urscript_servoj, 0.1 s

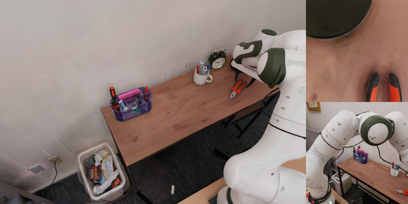R joints -46 43 2 -96 -2 136 69, 465 -453 37, -2 5 -100, -93 -37 0, 65. Camera 41 357 1031, 47 -25 -85, -47 -88 0
servoj([-0.8116, 0.7506, 0.0413, -1.6723, -0.0276, 2.3712, 1.2074])
rq_move(67)

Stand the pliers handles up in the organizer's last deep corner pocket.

servoj([-0.8109, 0.7727, 0.0412, -1.6566, -0.0273, 2.3781, 1.2078])
rq_move(65)
